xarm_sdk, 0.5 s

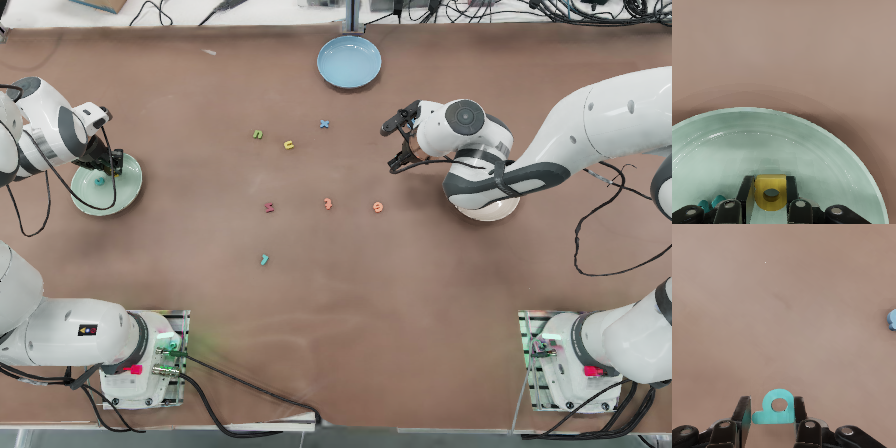R 464 -125 77, 26 20 -94, 62 -79 0, 31. L 464 677 28, -1 2 -100, 11 -99 -2, 24. Camera -53 29 1036, 33 2 -94, 0 -100 -2
right.set_servo_cartesian([464.0, -125.4, 77.3, 179.8, -19.3, 38.3])
right.set_gripper_position(305)
left.set_servo_cartesian([463.8, 677.2, 28.0, -178.6, 0.4, 6.6])
left.set_gripper_position(235)

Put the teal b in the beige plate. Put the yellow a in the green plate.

right.set_servo_cartesian([430.5, -307.1, 78.0, 180.2, -19.8, 38.1])
right.set_gripper_position(2)
left.set_servo_cartesian([461.4, 672.3, 27.0, -180.1, 0.1, 6.8])
left.set_gripper_position(42)
